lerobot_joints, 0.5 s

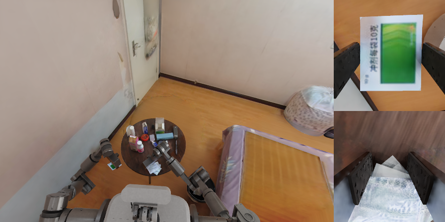R joints 151 -108 -132 -56 30 95 5, 487 70 590, 20 20 -96, 69 -72 0, 40. L joints -119 -77 131 -119 -36 128 -19, 434 340 650, 0 0 -100, -63 -78 0, 68. Camera -114 -56 1858, 69 1 -72, 5 -100 3
{"right_j1.pos": 151.3, "right_j2.pos": -107.8, "right_j3.pos": -132.4, "right_j4.pos": -56.1, "right_j5.pos": 30.1, "right_j6.pos": 94.9, "right_j7.pos": 5.5, "right_grip.pos": 42, "left_j1.pos": -119.1, "left_j2.pos": -77.4, "left_j3.pos": 131.0, "left_j4.pos": -118.8, "left_j5.pos": -35.8, "left_j6.pos": 128.2, "left_j7.pos": -19.2, "left_grip.pos": 72}

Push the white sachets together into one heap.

{"right_j1.pos": 148.3, "right_j2.pos": -105.3, "right_j3.pos": -132.3, "right_j4.pos": -63.6, "right_j5.pos": 28.7, "right_j6.pos": 98.4, "right_j7.pos": 9.3, "right_grip.pos": 42, "left_j1.pos": -119.0, "left_j2.pos": -77.1, "left_j3.pos": 130.7, "left_j4.pos": -118.8, "left_j5.pos": -36.0, "left_j6.pos": 128.0, "left_j7.pos": -18.7, "left_grip.pos": 69}
